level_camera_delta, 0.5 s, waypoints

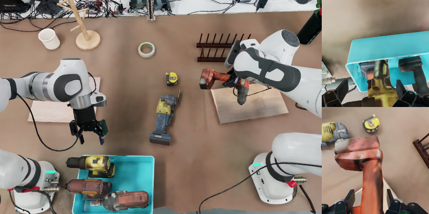R 298 865 541, -29 94 17, 44 -3 90, 58. L -289 898 252, 8 75 -65, 99 -15 -5, 83. Camera 1072, -1 91 42, 100 1 0

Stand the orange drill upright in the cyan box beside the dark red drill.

R444481481493521480460 L439464532511500500504
